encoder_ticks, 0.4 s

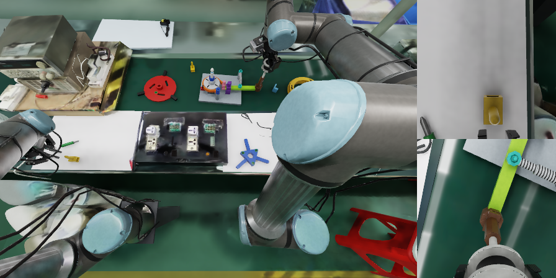R joints 86 -66 82 -111 -103 67, 678 -277 198, 8 -23 -97, 95 32 0, 54. L joints 127 -88 124 -126 -90 -52, 268 670 94, 0 0 -100, -100 2 0, 20. Camera 76 1 753, 38 0 -93, 1 -100 0
3031,1297,2977,783,876,2808,54,3488,1045,3455,620,1024,1456,20

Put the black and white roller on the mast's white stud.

3032,1298,2986,772,877,2803,14,3488,1045,3455,620,1024,1456,20
